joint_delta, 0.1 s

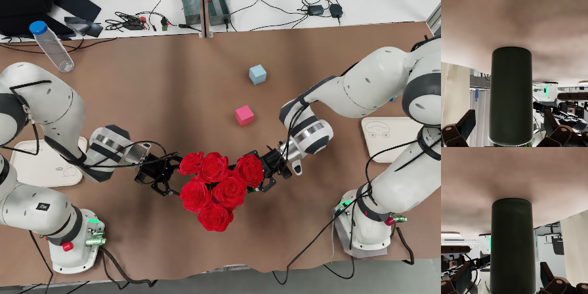R joints 29 10 22 -159 113 119 10, 101 -80 127, -38 86 -34, -92 -40 0, 88. L joints -15 9 -30 -161 -102 117 -11, 108 120 127, -43 -83 -34, 89 -46 -1, 89. Camera -224 12 1085, 44 -2 -90, -7 -100 -1

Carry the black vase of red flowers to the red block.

R516511517499559509477495 L484509481497442512521494
